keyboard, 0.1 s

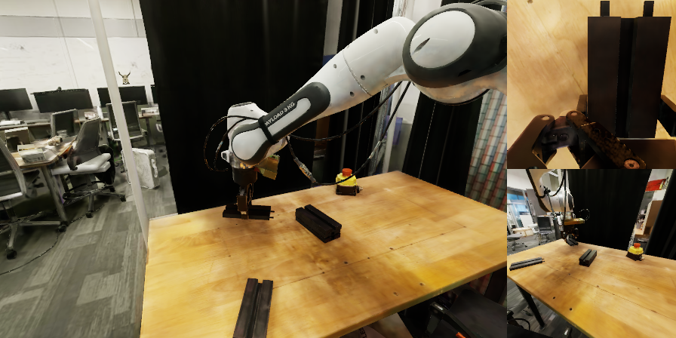R -37 418 713, 0 100 3, -15 3 -99, 64. Camera 488, -1 35 93, 100 4 0

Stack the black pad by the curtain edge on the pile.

> x40
